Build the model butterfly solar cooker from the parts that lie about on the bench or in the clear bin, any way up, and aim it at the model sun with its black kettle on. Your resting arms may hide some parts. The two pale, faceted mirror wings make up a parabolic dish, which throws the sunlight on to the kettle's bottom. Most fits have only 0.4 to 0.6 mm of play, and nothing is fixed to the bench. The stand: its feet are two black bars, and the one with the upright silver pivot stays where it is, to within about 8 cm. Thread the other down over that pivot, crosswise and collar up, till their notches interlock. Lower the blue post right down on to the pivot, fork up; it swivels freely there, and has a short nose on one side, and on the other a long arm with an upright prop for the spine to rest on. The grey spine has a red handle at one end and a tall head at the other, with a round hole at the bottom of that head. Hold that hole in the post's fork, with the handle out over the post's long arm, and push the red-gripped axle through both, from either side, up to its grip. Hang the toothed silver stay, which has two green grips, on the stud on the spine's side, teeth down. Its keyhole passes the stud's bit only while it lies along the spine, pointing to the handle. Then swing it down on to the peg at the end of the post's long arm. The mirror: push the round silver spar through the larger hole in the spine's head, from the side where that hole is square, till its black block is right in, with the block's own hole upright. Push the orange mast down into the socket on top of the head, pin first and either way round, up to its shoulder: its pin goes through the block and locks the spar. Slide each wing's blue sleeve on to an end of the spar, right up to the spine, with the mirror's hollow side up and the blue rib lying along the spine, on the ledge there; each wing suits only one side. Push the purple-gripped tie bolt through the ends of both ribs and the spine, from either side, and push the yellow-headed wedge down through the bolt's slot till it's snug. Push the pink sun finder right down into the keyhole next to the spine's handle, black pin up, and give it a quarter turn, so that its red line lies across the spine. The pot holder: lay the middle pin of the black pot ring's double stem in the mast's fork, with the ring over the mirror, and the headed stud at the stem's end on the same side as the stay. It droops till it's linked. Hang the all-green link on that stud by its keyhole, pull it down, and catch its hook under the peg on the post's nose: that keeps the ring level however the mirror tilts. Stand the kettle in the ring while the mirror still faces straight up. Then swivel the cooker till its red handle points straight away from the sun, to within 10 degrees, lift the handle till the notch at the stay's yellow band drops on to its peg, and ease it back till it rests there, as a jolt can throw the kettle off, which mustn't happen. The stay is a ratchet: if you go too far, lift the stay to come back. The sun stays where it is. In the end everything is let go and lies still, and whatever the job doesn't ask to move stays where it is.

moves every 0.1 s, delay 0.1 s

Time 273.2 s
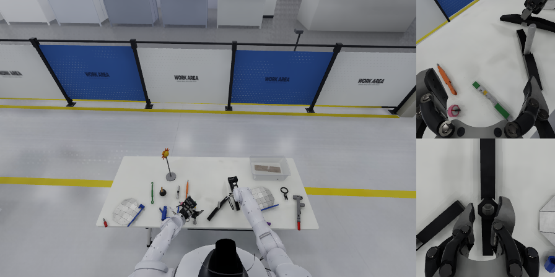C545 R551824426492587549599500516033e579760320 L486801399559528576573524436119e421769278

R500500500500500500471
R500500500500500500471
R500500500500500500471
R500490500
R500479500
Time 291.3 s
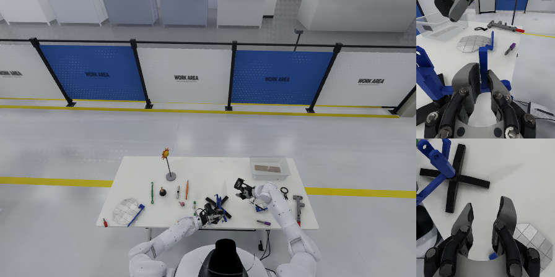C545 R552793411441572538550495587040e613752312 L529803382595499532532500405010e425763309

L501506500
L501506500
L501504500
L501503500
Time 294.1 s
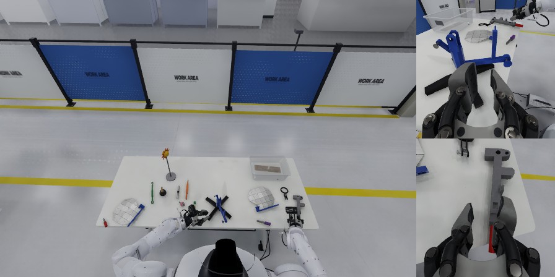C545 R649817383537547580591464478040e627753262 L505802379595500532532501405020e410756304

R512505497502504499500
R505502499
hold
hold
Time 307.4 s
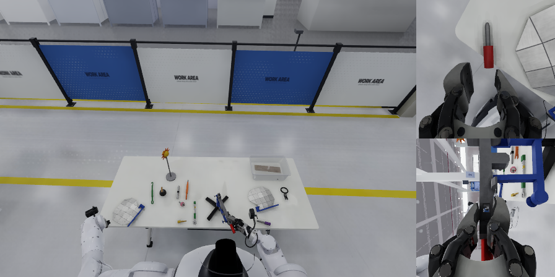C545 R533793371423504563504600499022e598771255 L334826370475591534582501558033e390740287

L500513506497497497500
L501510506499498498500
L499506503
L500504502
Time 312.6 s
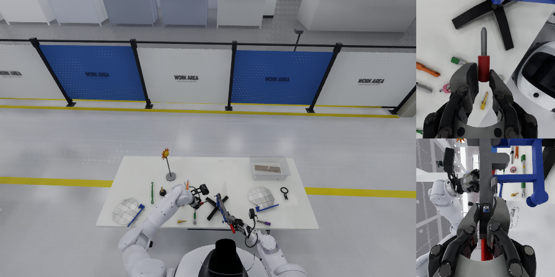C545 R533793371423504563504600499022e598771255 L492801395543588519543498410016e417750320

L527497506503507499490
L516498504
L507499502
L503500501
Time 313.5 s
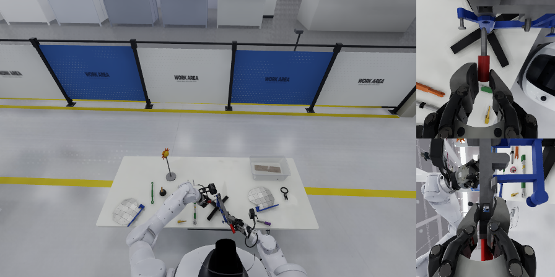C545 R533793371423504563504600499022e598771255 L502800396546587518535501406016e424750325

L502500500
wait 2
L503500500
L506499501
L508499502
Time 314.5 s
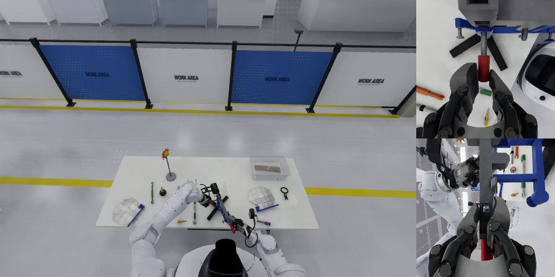C545 R533793371423504563504600499022e598771255 L505800397545588517535501406016e427750327

L506500502e501495505
L504501501e499494505
L503501501
L502500500
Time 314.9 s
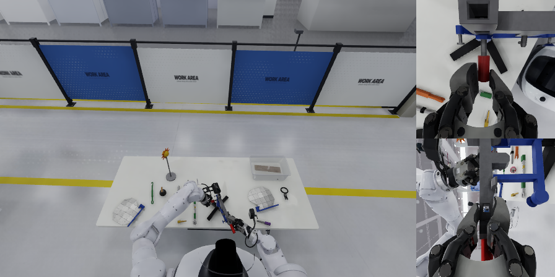C545 R533793371423504563504600499022e598771255 L507800398545588518535501406016e427748328

hold
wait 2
R500500500500500500514 L501500500500500500509
R500500500500500500511
R500500500500500500509
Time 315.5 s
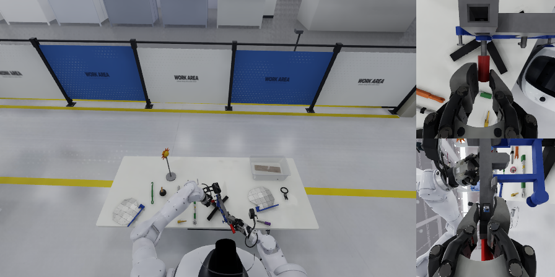C545 R533793371423504563504600499027e598771255 L508800398545588518535501406016e427748329

hold
hold
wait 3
R503501499 L501500500
R506501499 L502500501
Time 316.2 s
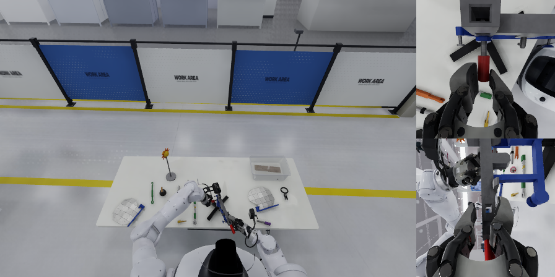C545 R533793371423504563504600499031e598771255 L508800398545588517535501406016e428748329

R509502499 L502500501
R509503499 L502500501
R509503498 L502500501
R509504498 L502501501
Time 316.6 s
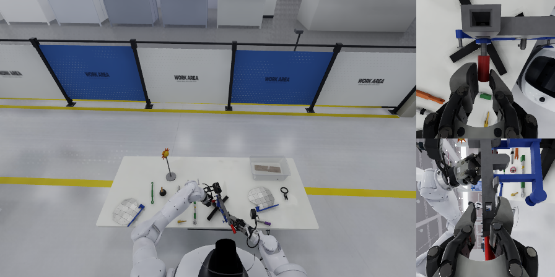C545 R536793370423504563504600499031e599771255 L509800398545588517535501406016e428748329

R508503499 L502501501
R508503499 L502500501
R509503498 L503500502
R509504498 L503500502
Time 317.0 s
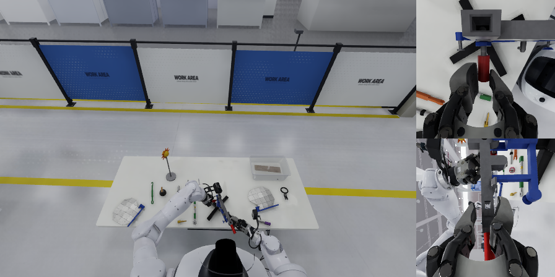C545 R538793369423504563504600499031e600770254 L510801398545588517535501406016e429748329

R509503498 L503500502
R508503498 L503500502
R509503499 L504500503501500499500e500496503
R509503499 L506500503e501496504
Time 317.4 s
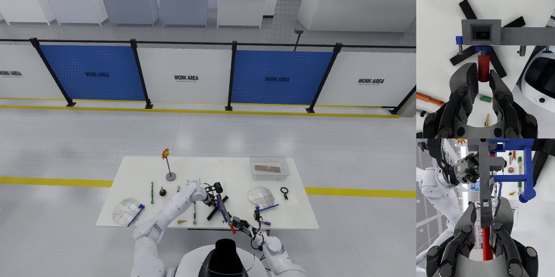C545 R541794369423504563504600499031e601769254 L511801399545587517535501406016e430748330

R506503499 L503500502
R503502499 L502500501
R502502499 L503500501
R502501500 L502500501
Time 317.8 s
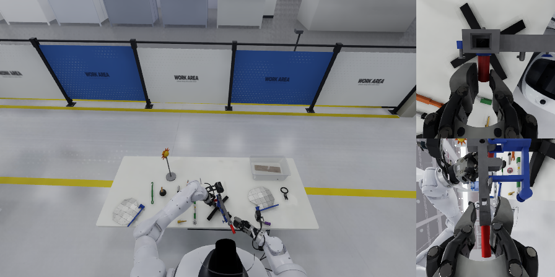C545 R542794368423504563504600499031e602769253 L512801399546587518535501406016e431747331

hold
hold
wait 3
L501500500500500500514
L501500500500500500511
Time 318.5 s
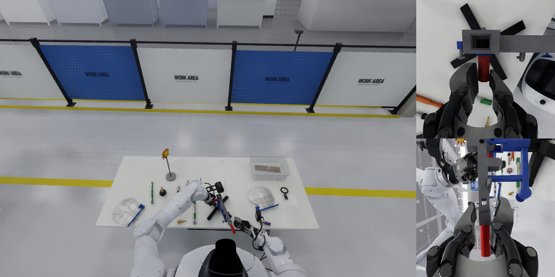C545 R543794368423504563504600499031e602769253 L513801400546587518535501406018e431747331

L500500500500500500506
hold
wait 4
L495491499
L490482497
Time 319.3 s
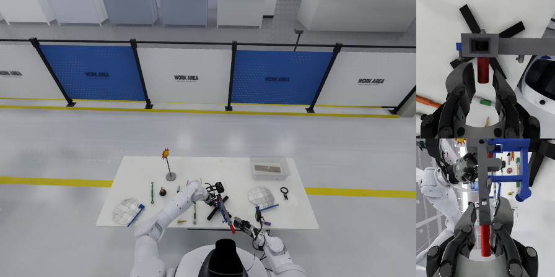C545 R543794368423504563504600499031e602769253 L513800399546587518535501406027e431747331

L490479497
L491481497
L470481504
L448478512
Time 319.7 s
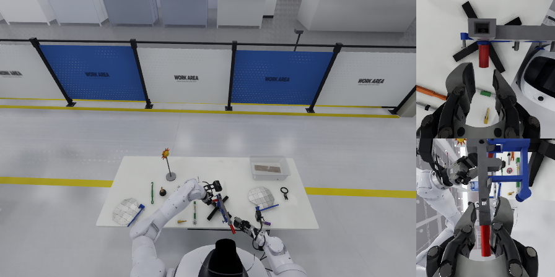C545 R543794368423504563504600499031e602769253 L508793398546587517534500406027e425745330

L435481513500498499500
L438484508500498497500e461482485
L447489499497495491500e461487478
L452491494495492486500
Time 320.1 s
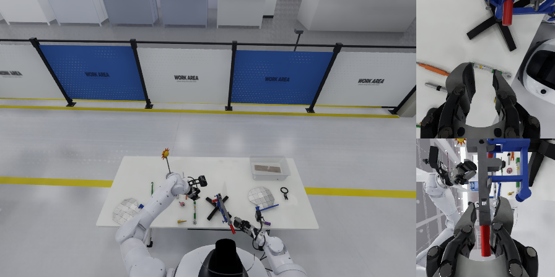C545 R543794368423504563504600499031e602769253 L486786402550585517536498407027e412740325

L463497486492489482500
L471501482489487480500
L479506476485486483500
L482509474482484486500
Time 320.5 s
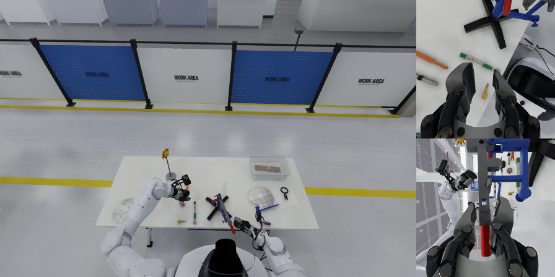C545 R543794368423504563504600499031e602769253 L473784396568572516546475415027e401738314

L491514473480483491500
L496520472479483495500
L504524475479484501500
L506527479479484507500
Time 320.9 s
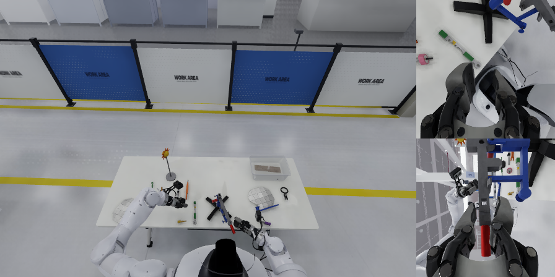C545 R543794368423504563504600499031e602769253 L469790387571568514562448441027e396738307

L513528485481485511500
L517529490483486514500
L518528498486487517500
L518526504488487519500
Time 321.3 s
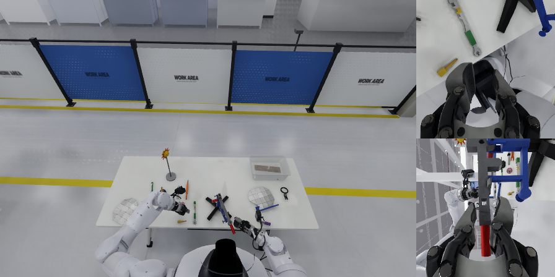C545 R543794368423504563504600499031e602769253 L472803382553584510583451472027e400741310

L518526509490488521500
L518526512491489522500
L517524513493490521500
L516522514494490521500
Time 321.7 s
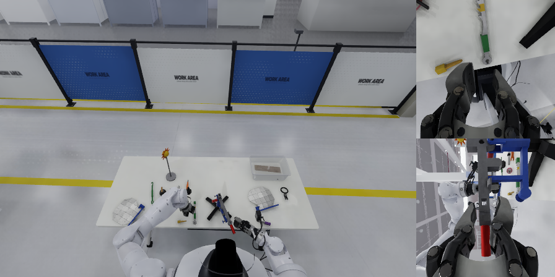C545 R543794368423504563504600499031e602769253 L476814386522597504597478496027e413744323

L512516511496493516500
L511510508498497510500
L505505504499498505500e513492512
L503502501e504493507
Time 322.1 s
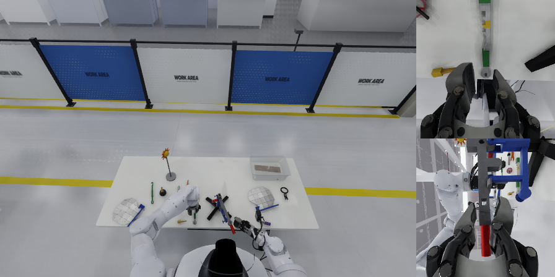C545 R543794368423504563504600499031e602769253 L480820390502600501600498505027e426743332

hold
hold
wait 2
L501510499
L501520500500501499500
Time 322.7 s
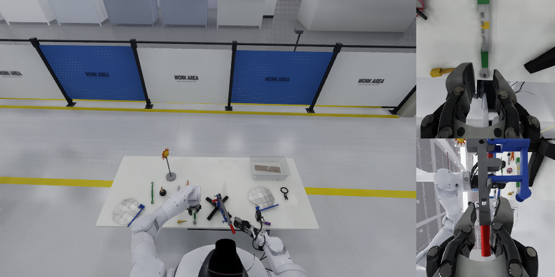C545 R543794368423504563504600499031e602769253 L480821390501600501600499506027e428742333

L502524497
L502521497
L502515498
L502512498
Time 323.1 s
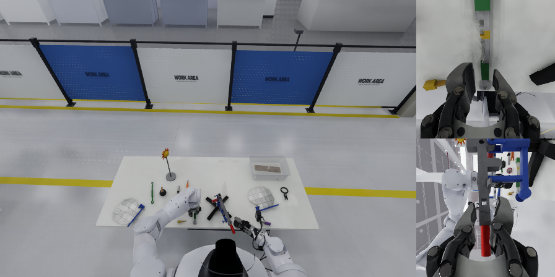C545 R543794368423504563504600499031e602769253 L480829390502600501600498505027e430744332

L502507499
L502505498e502497503
L502502499499500500473e501496503
L498500501500500501473
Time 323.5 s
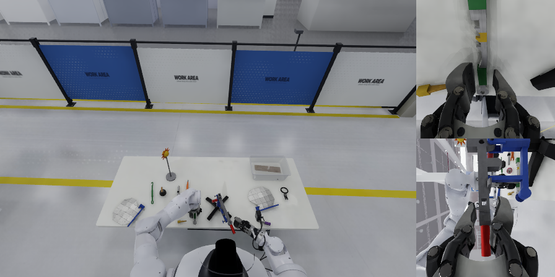C545 R543795368423504563504600499031e602769253 L480832390502600501600498505021e431745332

L500500501500500500485
L501500500500500500488
L501500500500500500488
L501500500500500500488
L501489500
L500479500
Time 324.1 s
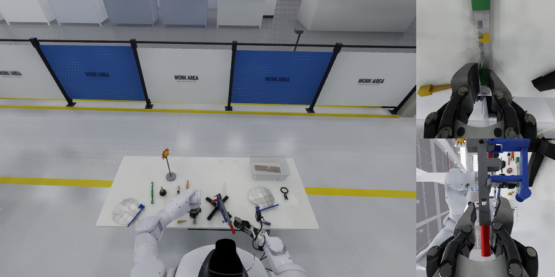C545 R543795368423504563504600499031e602769253 L480831390502600500600498505013e431744333

L499476502
L498480502
L499487501
L499491501
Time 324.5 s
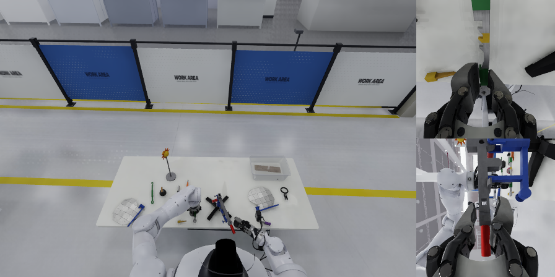C545 R543795368423504563504600499031e602769253 L481823390502600500600498505013e428741334

L498496500
L498498500e497494502
L498500500e498495502
L498499501
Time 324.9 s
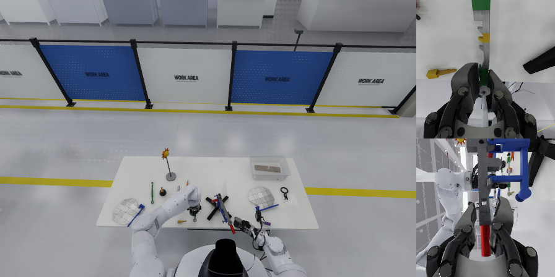C545 R543795368423504563504600499031e602769253 L481822390502600500600498505013e427740334

hold
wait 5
R516492506500498498500 L512479508507502491490
R532483512500495495500 L524457515513504482490
R541473527502491490500 L527444518515505481490
